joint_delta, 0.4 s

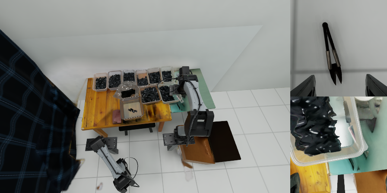R joints -4 78 66 -63 0 1, 277 -287 631, 25 -2 -97, -9 -100 0, 97. L joints -145 199 67 58 22 27, -209 196 70, -42 17 -89, -5 98 21, 56. Camera -178 -47 1428, 49 -1 -87, -6 -100 -2

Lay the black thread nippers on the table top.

R500500500500500500501 L483518539486491496492
